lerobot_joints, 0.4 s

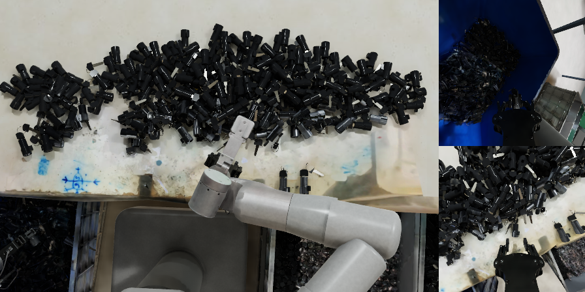R joints 80 41 -104 -119 147 -19 -80, 364 -157 57, 31 -13 -94, -43 -90 -1, 41. L joints -21 87 104 -95 -132 -8 -20, 154 404 -150, 41 -30 -86, 52 -70 49, 18. Camera 299 -151 1292, 8 1 -100, 2 -100 -1
{"right_j1.pos": 80.2, "right_j2.pos": 41.0, "right_j3.pos": -103.6, "right_j4.pos": -118.7, "right_j5.pos": 147.5, "right_j6.pos": -18.7, "right_j7.pos": -79.5, "right_grip.pos": 59, "left_j1.pos": -20.7, "left_j2.pos": 87.0, "left_j3.pos": 104.1, "left_j4.pos": -95.4, "left_j5.pos": -132.2, "left_j6.pos": -7.7, "left_j7.pos": -19.6, "left_grip.pos": 26}

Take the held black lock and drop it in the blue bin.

{"right_j1.pos": 80.4, "right_j2.pos": 40.9, "right_j3.pos": -103.7, "right_j4.pos": -118.5, "right_j5.pos": 147.6, "right_j6.pos": -18.7, "right_j7.pos": -79.6, "right_grip.pos": 60, "left_j1.pos": -20.5, "left_j2.pos": 85.3, "left_j3.pos": 104.2, "left_j4.pos": -93.9, "left_j5.pos": -132.6, "left_j6.pos": -7.7, "left_j7.pos": -18.6, "left_grip.pos": 0}
